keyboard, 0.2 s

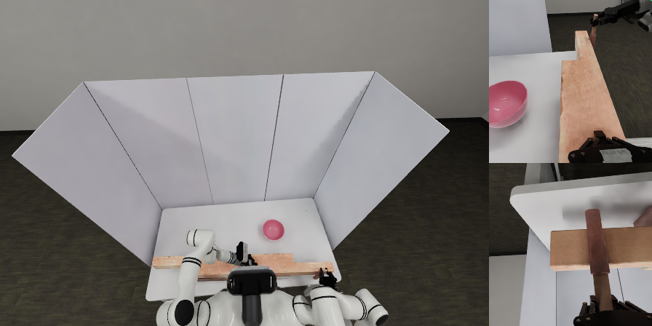R 439 1214 288, -3 34 94, -100 -1 -3, 24. L 70 1264 334, 71 70 2, 3 0 -100, 0. Camera 1421, 0 75 66, 100 -1 0

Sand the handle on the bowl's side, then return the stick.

R> d12 x24 L> d1
